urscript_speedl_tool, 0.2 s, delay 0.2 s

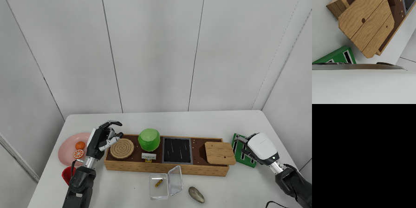R 371 724 506, -46 77 44, -55 -64 54, 43, tips -61 120 175, -55 185 167, -41 122 106, -58 127 97, -85 124 93. L -143 567 473, 94 -31 14, -23 -29 93, 29, tips -5 128 185, -6 177 180, 5 124 115, 24 129 113, 45 130 116. Camera 834, -1 68 74, 100 1 0

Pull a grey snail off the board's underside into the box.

speedl(in_tool([0.029, -0.032, 0.000, -0.33, -0.12, 0.09]), a=5) # right
rq_move(150) # right
set_thumb([0.000, 0.000, 0.000]) # right
set_index([0.000, 0.000, 0.000]) # right
set_middle([0.000, 0.000, 0.000]) # right
set_ring([0.000, 0.000, 0.000]) # right
set_little([0.000, 0.000, 0.000]) # right
speedl(in_tool([0.000, 0.000, 0.000, 0.00, 0.00, 0.00]), a=5) # left
rq_move(163) # left
set_thumb([0.000, 0.000, 0.000]) # left
set_index([0.000, 0.000, 0.000]) # left
set_middle([0.000, 0.000, 0.000]) # left
set_ring([0.000, 0.000, 0.000]) # left
set_little([0.000, 0.000, 0.000]) # left
